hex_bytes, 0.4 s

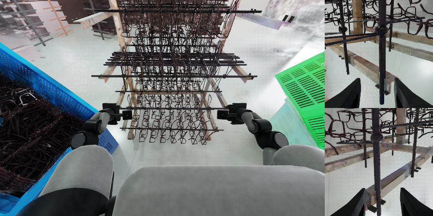R 347 447 417, -14 59 80, 0 -81 59, 34. L -230 448 415, 15 59 80, 0 80 -59, 32. Base. Camera 974, 0 72 70, 100 0 0

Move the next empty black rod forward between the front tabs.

8127EF78D8047F27F19EF80B8137937FA7F3803A077FB7FF7FF
